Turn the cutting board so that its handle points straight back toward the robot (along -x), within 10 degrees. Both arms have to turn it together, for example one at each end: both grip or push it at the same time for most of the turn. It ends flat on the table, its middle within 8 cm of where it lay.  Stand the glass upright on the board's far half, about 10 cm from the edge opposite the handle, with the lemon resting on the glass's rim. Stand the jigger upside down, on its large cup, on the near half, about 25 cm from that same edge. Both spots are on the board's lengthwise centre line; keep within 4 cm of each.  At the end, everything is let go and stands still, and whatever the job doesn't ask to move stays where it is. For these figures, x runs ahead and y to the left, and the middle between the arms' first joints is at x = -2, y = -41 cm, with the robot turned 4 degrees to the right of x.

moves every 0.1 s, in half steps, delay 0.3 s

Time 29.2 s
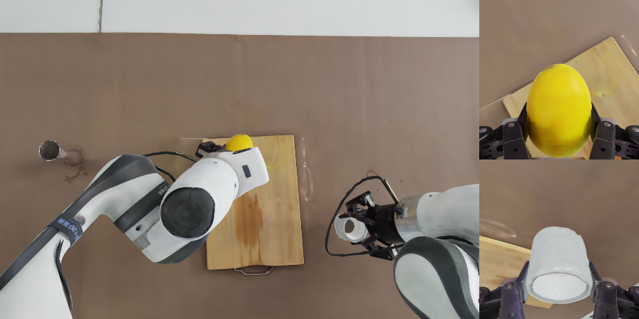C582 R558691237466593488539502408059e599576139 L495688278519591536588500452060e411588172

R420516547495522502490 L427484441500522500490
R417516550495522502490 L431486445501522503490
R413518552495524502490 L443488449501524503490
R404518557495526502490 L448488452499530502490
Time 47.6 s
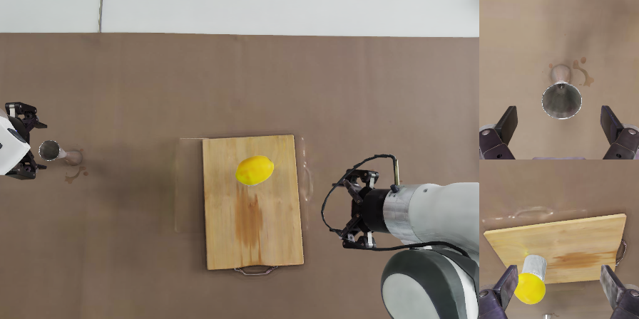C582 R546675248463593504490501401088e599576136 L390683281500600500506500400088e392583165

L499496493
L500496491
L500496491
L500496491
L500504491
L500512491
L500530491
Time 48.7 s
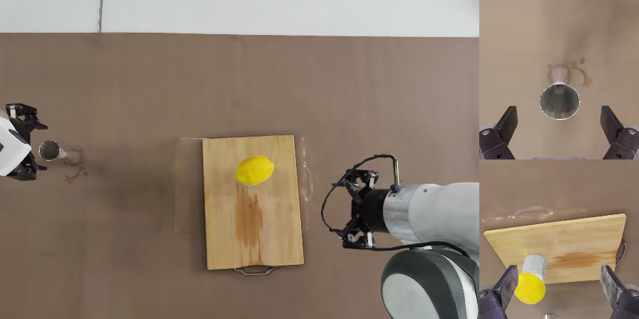C582 R546675248463593504490501401088e599576136 L390684280500600500507500400088e392583165

L502544510
L501532512501500498460
L500522513501500498460
L502518514501500498460
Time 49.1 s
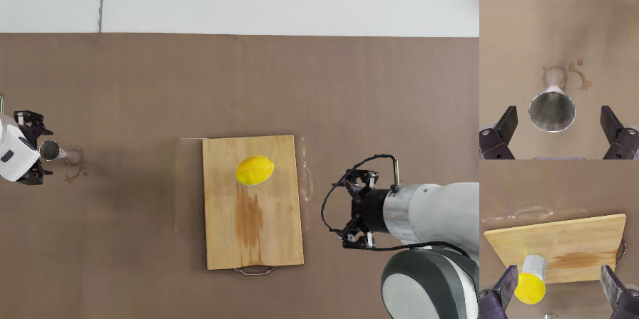C582 R546675248463593504490501401088e599576136 L390690279499600499507500400088e392583166

L502518514501500498460
L502518514501500498460
L502516514501500498460
L503516513501500498460
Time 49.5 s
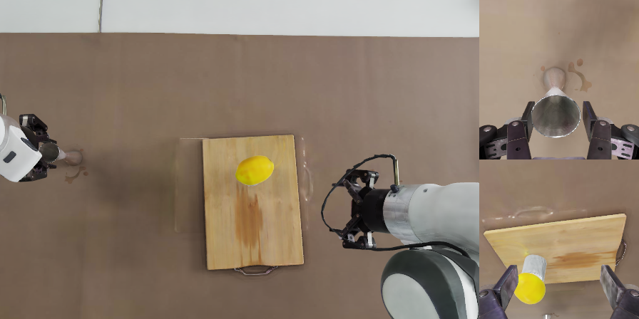C582 R546675248463593504490501401088e599576136 L390691278499600499507499400051e392584166

L501516512501500498460
L502516510
L501516507
L502516505
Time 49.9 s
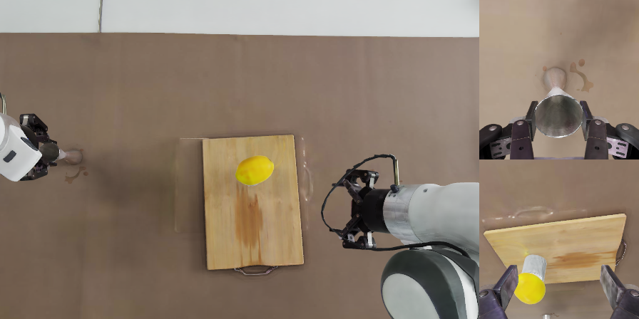C582 R546675248463593504490501401088e599576136 L390691279499600500507500400048e392584166

L503516504
R498498499496502503500 L503506504
R496498498493504505500 L503496504
R494494495483508512500 L505470503
R488490492478512518500 L509444500500500496490
R484488492470518523500 L531424491500500487490
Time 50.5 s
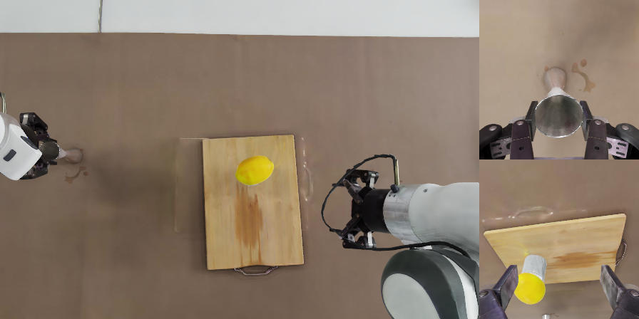C582 R546675248463593504490500401088e599576136 L390691280499600500507500400048e392584167

R482490495464522527500 L552410477500500478490
R483496503471516521500 L551420470499502479490
R485500508472516520500 L565430455500504473490
R483502512472516520500 L580442444501504467490
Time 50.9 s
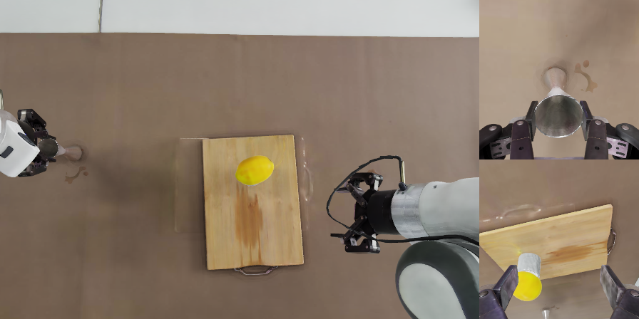C582 R546673245456590496484488402088e600576137 L391688281501600501508501400048e392584166

R482502509472516520500 L589450439502504465490
R484500510472516520500 L592456432503504463490
R487500509471518521500 L595458427504504462490
R488498510471518521500 L595458427504504462490
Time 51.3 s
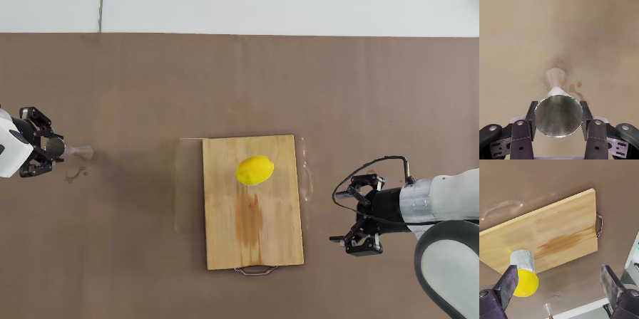C582 R544672243447584488478473406088e600576139 L400682280514599501509500400048e393583163

R489498508471518521500 L596456425504504462490
R491498509470518520500 L598456426506504461490
R488498510471518521500 L597456428505506462490
R488498510470518523500 L597456428506506461490
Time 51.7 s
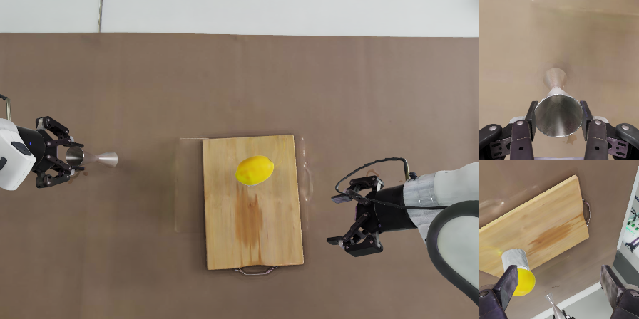C582 R542671241438577482474459413088e600577142 L413680274532595502509499400048e395581159

R488498510470518523500 L599456429506504461490
R490498511471518521500 L595456431508504462490
R492498512470518520500 L598456431508504462490
R490498511469520522500 L598456431509504460490
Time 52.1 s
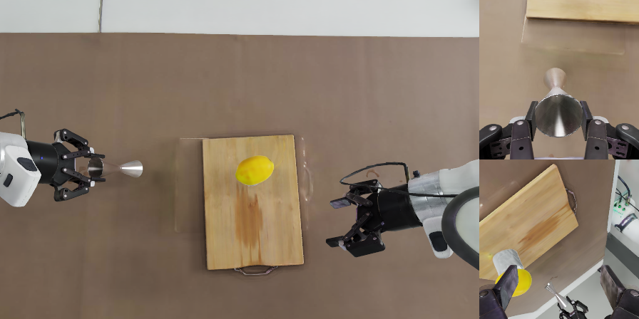C582 R541669240430567477472444422088e600577145 L426678268549587502509498400048e397579154

R490498511471520521500 L595454431509504460490
R492500512471520521500 L594454433511502461490
R492500507470520523500 L596454434512502459490
R494500504470520523500 L593452435511502461490
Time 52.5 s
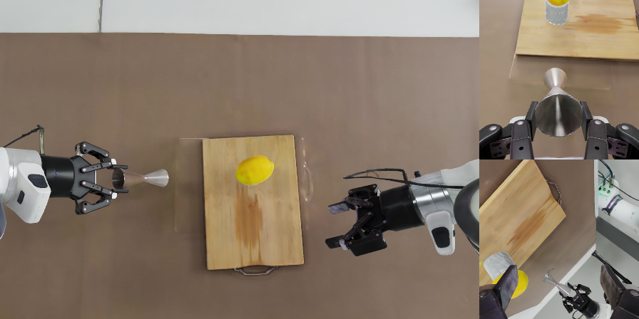C582 R539668238422557474472431433088e600577148 L439677262564576503508497400048e399579150

R495502502470520523500 L593452435512502459490
R495502502470520523500 L595450436512502459490
R494500504471520521500 L591450439514502460490
R494500504470520523500 L593450439514502460490
